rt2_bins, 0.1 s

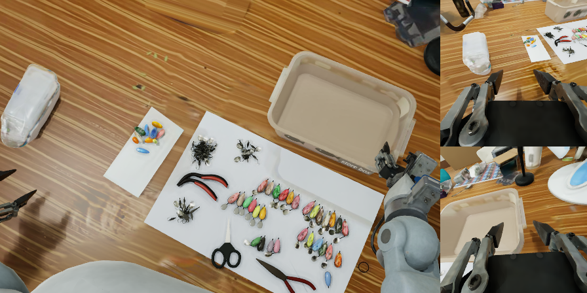R 520 -275 104, 77 3 -64, -10 -98 -17, 65. L 178 472 136, 73 -30 -61, -38 -92 0, 65. Camera 112 4 1196, 25 9 -96, 33 -94 0

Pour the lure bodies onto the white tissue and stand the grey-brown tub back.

0 123 128 138 128 128 128 91 128 128 128 128 128 128 91
